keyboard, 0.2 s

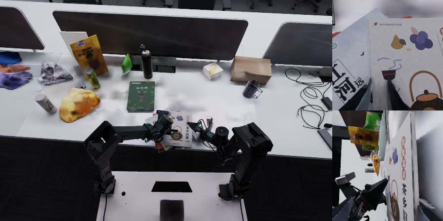R 138 903 466, -79 22 57, 25 97 -4, 86. L 3 933 490, 22 76 62, 97 -11 -20, 23. Camera 978, 1 84 54, 100 -1 0

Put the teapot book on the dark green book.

R> a7 r3 w2 L> x1
